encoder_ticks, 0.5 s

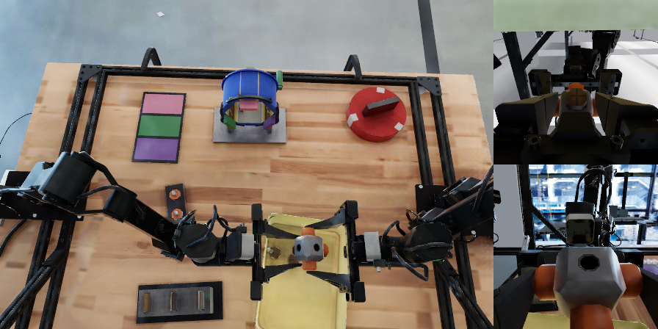R joints 37 96 15 85 36 -3, -128 -118 183, -1 100 4, 100 1 1, 76. L joints -19 131 61 75 -21 3, -129 -92 151, 3 -100 8, 100 3 1, 45. Camera -232 -10 863, 37 3 -93, 4 -100 -1
2465,3143,2214,3014,2455,2016,76,1832,3537,2747,2902,1811,2080,45

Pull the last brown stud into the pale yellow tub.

2460,3148,2220,3012,2449,2017,35,1832,3537,2747,2902,1810,2080,0
